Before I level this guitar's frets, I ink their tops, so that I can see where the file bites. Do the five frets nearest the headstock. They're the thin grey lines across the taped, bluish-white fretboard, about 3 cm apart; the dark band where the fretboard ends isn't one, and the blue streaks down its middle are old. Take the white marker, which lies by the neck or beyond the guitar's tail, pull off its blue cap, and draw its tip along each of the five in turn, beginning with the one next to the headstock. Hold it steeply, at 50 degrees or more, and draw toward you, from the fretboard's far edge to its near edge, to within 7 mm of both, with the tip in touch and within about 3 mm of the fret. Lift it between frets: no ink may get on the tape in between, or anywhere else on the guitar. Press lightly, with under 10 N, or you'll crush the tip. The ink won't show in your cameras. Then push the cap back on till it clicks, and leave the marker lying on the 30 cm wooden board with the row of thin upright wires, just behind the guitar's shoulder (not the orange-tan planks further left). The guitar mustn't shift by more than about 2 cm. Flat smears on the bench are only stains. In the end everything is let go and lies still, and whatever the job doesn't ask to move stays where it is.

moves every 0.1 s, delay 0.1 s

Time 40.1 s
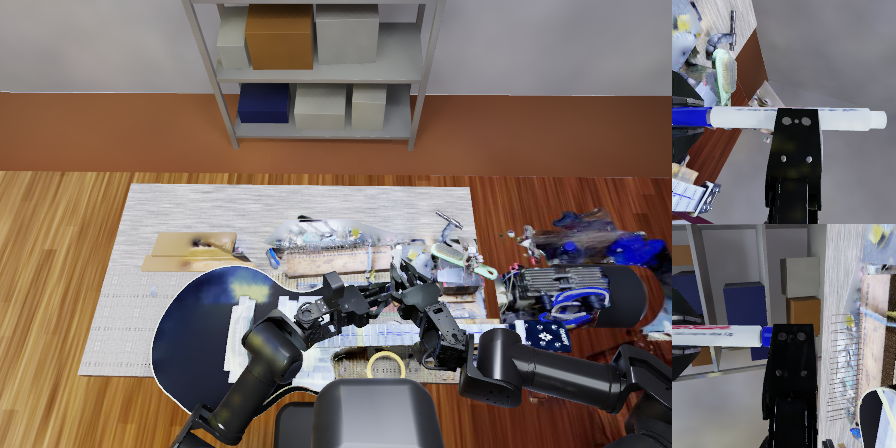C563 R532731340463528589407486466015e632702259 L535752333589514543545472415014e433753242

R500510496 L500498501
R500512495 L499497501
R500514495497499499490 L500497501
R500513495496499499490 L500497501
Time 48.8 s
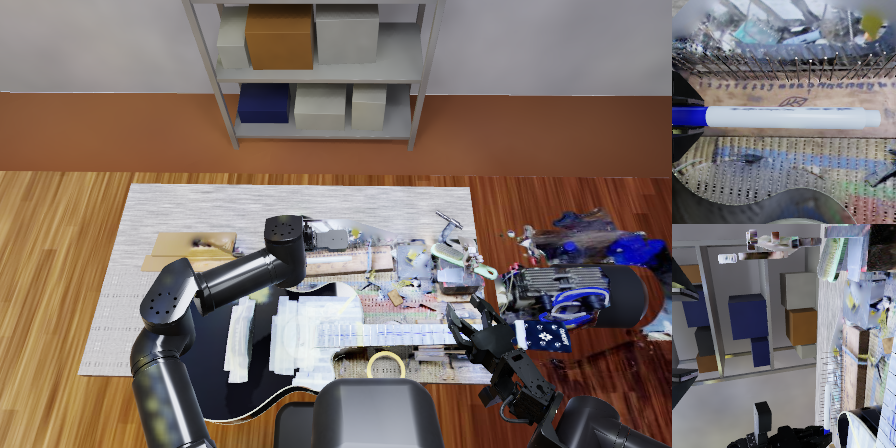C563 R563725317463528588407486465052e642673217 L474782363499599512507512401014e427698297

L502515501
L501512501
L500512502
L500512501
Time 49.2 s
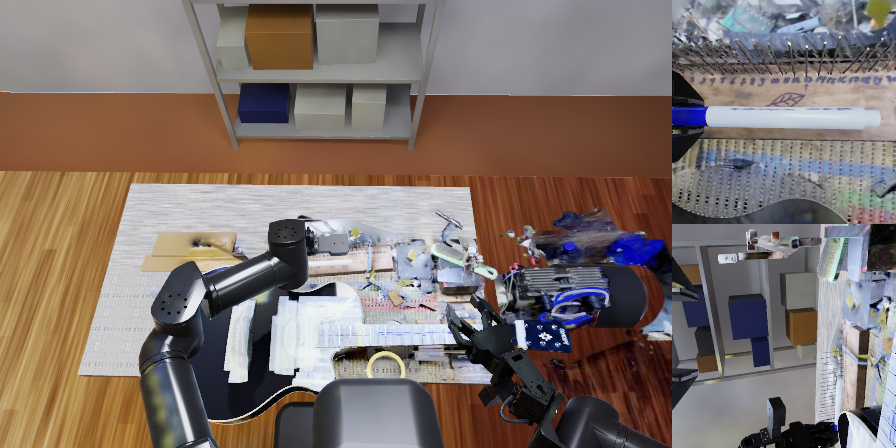C563 R563725317463528588407486465052e642673217 L475789364499599512507512401014e430702297

L500509501
L500507501
L500506501
L500504500
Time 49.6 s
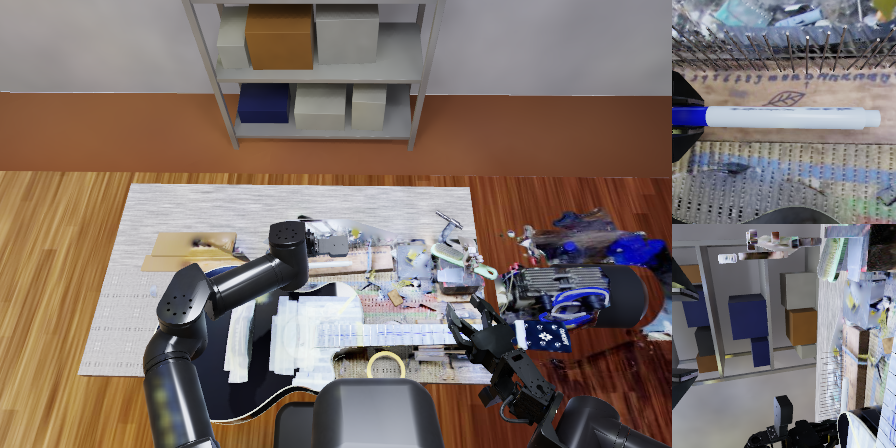C563 R563725317463528588407486465052e642673217 L475792364499599512507512401014e431704297

L500505500
L500506500
L500506500
L500503500
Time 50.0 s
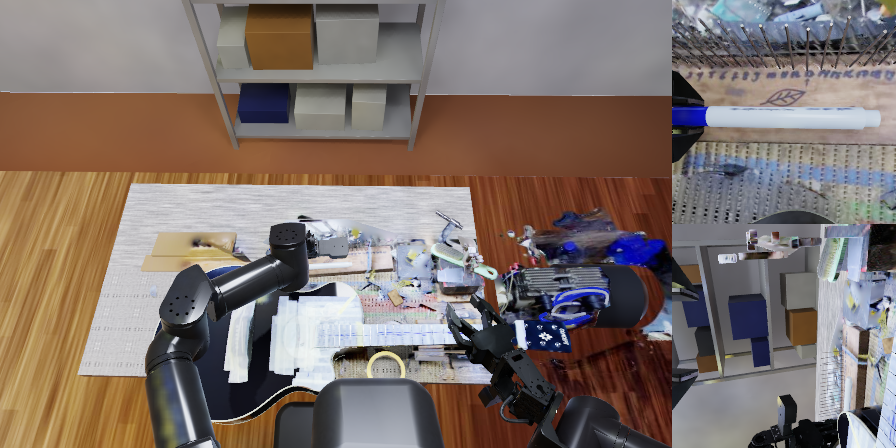C563 R563725317463528588407486465052e642673217 L475794364499599512507512401014e432705297

hold
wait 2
L500501499500499500514
L500501499500499500514
L500501499500500500512
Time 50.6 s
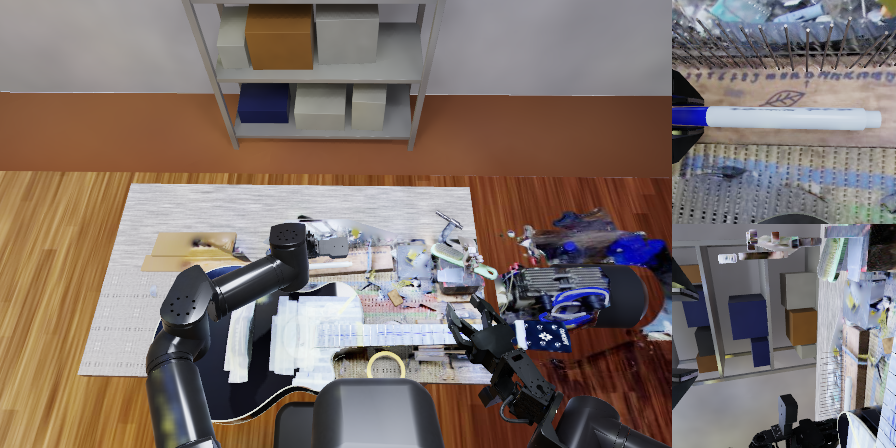C563 R563725317463528588407486465052e642673217 L475794365499599513507513401019e432705297

hold
hold
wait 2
L500491498
L500482498
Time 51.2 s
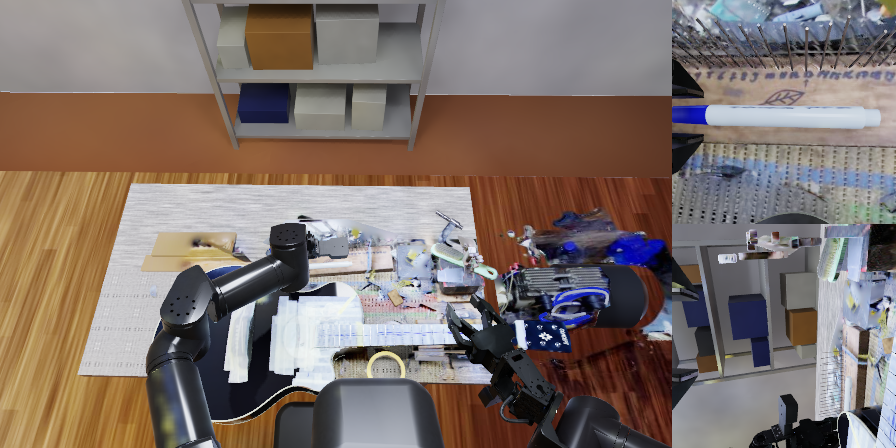C563 R563725317463528588407486465052e642673217 L475794364499599512507512401027e431704297

L500460500
L500444499
L499439495
L497440489
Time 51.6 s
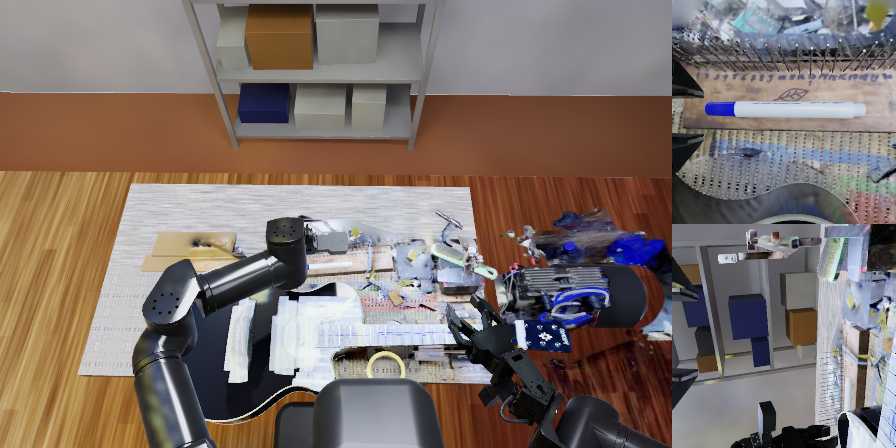C563 R563725317463528588407486465052e642673217 L474780361499599511508511401027e426697297

L495452485
L495462486
L497480492
L500490500
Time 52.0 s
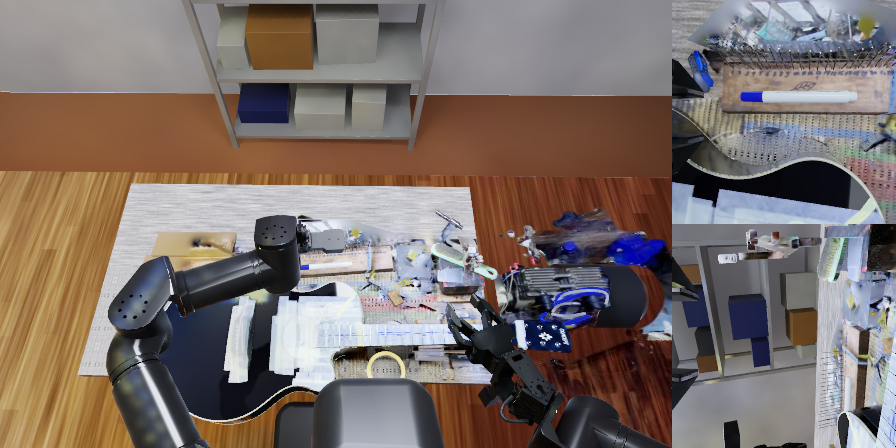C563 R563725317463528588407486465052e642673217 L472764354499599511507511401027e419689295

L500496502
L500496503
L500496503
L500496503
L500496503
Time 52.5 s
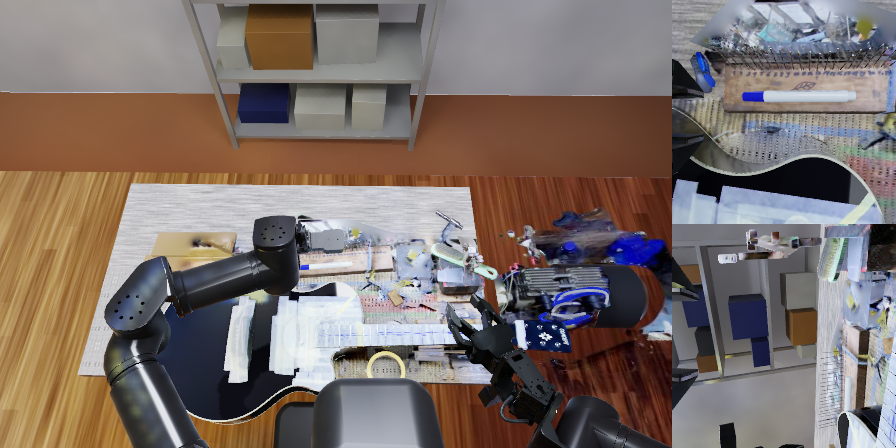C563 R563725317463528588407486465052e642673217 L472763354499599512507512401027e418688294

L500498502
hold
hold
hold
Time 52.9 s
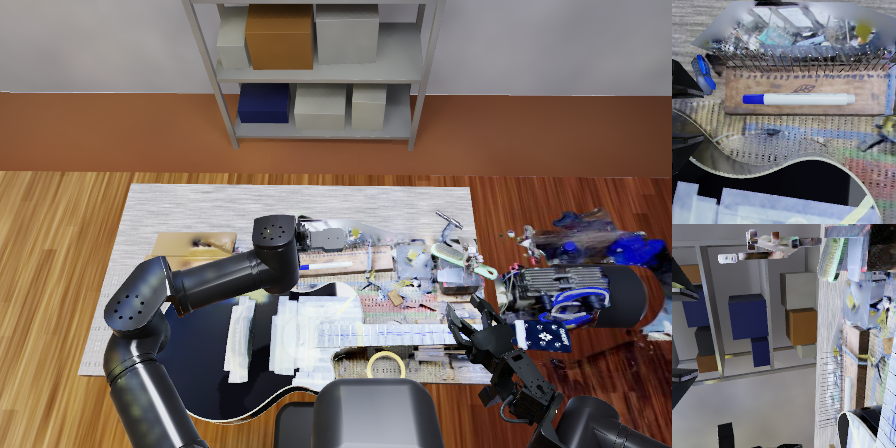C563 R563725317463528588407486465052e642673217 L472762354499599512507512401027e418688294

hold
hold
hold
hold
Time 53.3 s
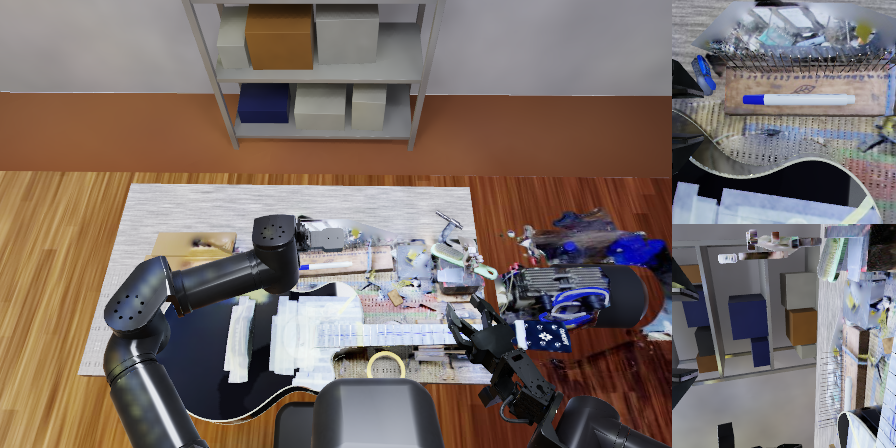C563 R563725317463528588407486465052e642673217 L472762354499599512507512401027e418688294

hold
hold
hold
hold
